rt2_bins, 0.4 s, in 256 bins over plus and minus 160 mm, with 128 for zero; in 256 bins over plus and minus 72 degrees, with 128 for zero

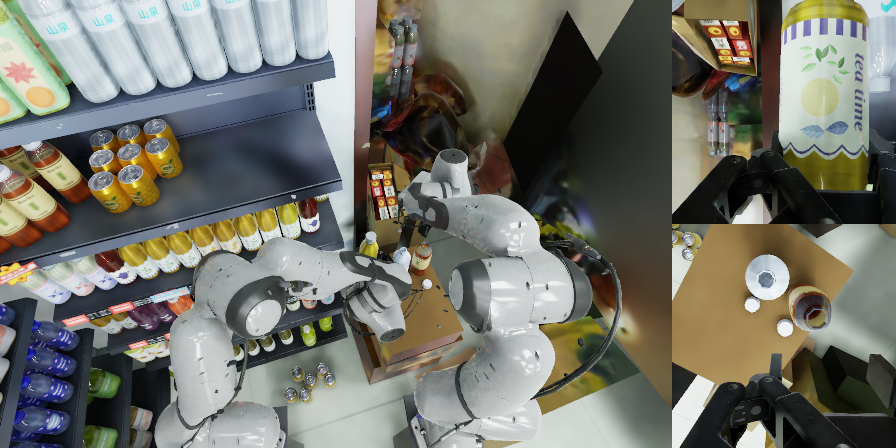R 557 -333 -316, -1 -1 -100, 70 -72 0, 70. L 505 -116 -343, 94 6 -34, -5 100 3, 58. Camera -86 8 740, 55 -2 -84, -8 -100 -3

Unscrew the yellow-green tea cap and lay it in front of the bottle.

0 126 141 125 128 128 128 55 133 118 93 128 128 119 201
